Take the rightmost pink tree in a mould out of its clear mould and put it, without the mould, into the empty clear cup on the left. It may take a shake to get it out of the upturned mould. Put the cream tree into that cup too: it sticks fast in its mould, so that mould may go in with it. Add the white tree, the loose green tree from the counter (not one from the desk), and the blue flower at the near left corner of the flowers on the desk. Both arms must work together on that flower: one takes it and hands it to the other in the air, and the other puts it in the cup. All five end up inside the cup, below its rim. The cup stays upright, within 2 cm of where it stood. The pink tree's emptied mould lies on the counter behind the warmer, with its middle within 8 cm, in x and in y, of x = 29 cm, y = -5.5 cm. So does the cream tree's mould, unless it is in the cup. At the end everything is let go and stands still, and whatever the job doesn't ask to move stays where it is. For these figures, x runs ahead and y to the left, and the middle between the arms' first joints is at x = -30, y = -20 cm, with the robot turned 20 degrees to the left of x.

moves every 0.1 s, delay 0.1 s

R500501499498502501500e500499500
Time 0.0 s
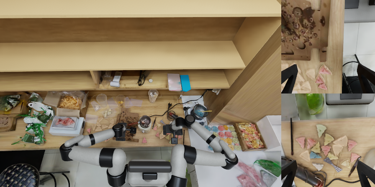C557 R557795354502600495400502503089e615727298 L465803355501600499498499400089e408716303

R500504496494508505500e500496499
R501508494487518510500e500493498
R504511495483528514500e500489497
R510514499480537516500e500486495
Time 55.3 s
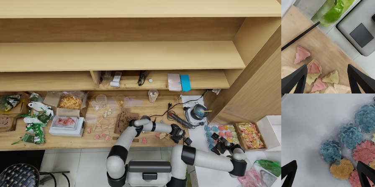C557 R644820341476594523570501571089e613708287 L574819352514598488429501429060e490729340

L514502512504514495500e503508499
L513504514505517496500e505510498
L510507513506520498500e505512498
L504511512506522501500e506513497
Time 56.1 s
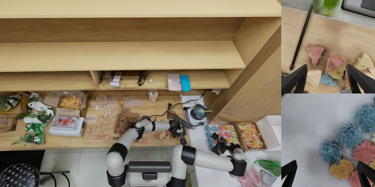C557 R644820341476594523570501571089e613708287 L575826362508600497403507478060e493736338

L488511504503512507500e504507497
L494506502501507503500e502504498
L500502499500503501500e501502499
hold
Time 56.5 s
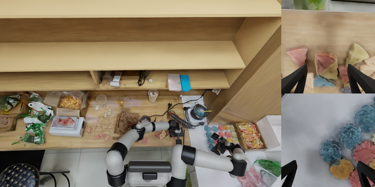C557 R644820341476594523570501571089e613708287 L571830364500600500400500494060e494739338

L502499499
hold
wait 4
L501500499500496500495
L500500499500492500495
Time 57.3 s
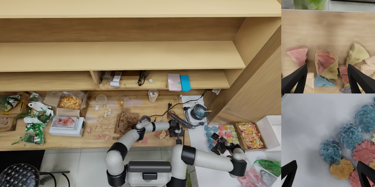C557 R644820341476594523570501571089e613708287 L571830364500600501400500493059e494739337

L500504497500494500494
L498509498500498500495
L498513499
L498514502
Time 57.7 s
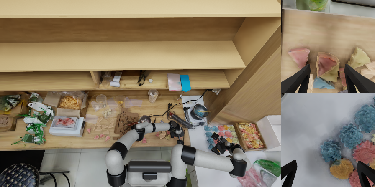C557 R644820341476594523570501571089e613708287 L571832364500600500401500486051e494740337

L501512500
L502510497
L501508498e500510498
L500507499e499510498
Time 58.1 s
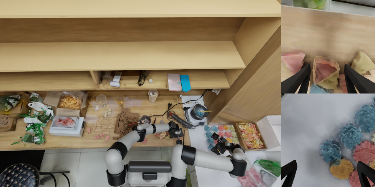C557 R644820341476594523570501571089e613708287 L571836364500600501401500486050e496743336

L500505498
L498505499
L498503500500501500495
L498502501500500500495
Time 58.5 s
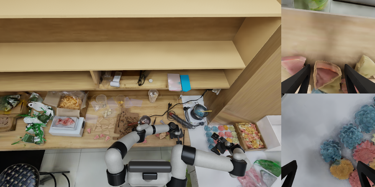C557 R644820341476594523570501571089e613708287 L571837364500600501401500486049e496745336

L499501500500500500494
L500501500500501500494
L500501500500501500494
L499501500500500500494
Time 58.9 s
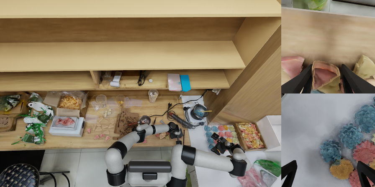C557 R644820341476594523570501571089e613708287 L571838364500600501401500487041e496745336

L499497500500500500495
L500492500500500500495
L500486501500500500507
L499483502e490498505
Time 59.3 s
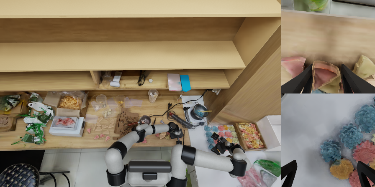C557 R644820341476594523570501571089e613708287 L572836363501600500401501488041e495744336

L499488503e492500504
L498497503
L497501503
L498501502
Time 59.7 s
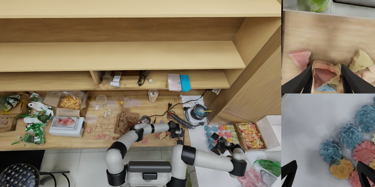C557 R644820341476594523570501571089e613708287 L572832363501600500401501487041e493744337

L497500502
L497500502
L498501502
hold
hold
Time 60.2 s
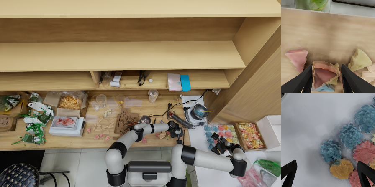C557 R644820341476594523570501571089e613708287 L571833364501600500401501487041e492744337

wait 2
L500500493500506500500
L499500486500512500500
L500499480500517500500
L499500480500518500500
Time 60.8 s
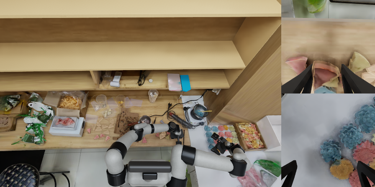C557 R644820341476594523570501571089e613708287 L571832360499600500400499498041e492743337

L498501481500518499500
L499500481500518499500
L499502486500513499500
L501503490499509499500
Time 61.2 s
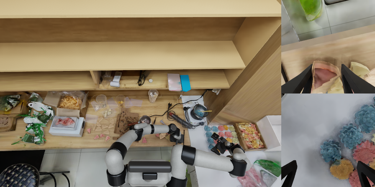C557 R644820341476594523570501571089e613708287 L570833353499600501402499521041e491743338

L501507493499505499500
L501510496
L502511496
L502509497
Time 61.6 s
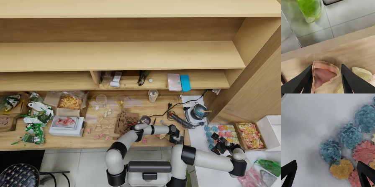C557 R644820341476594523570501571089e613708287 L569836352499600501404499527041e492743337

L503505496
L502502496
L502500497499500499516
L502500497499500499516
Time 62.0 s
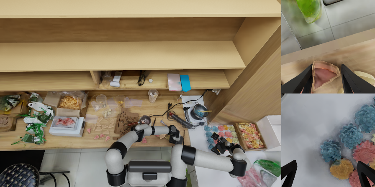C557 R644820341476594523570501571089e613708287 L570837351499600501404499527043e492744337

L502495498507501497511e486502504
L502490499515501494500e478499506
L499492499518501494500
L495498506518500495500
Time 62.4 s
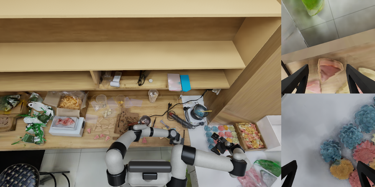C557 R644820341476594523570501571089e613708287 L572835350505599514404501529056e488745338

L497500505517501494500
L500499502517501494500
L502498501517501494500
L501498501517501494500
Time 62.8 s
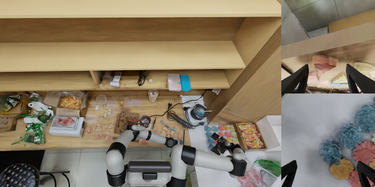C557 R644820341476594523570501571089e613708287 L571835352512591539404500530056e485744338

L501498500510500496500
L501499498
L503498499
L502498498
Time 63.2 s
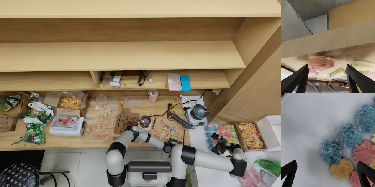C557 R644820341476594523570501571089e613708287 L570835353516585550405500530056e484745337

L502498498
L502498498
L501500500
hold
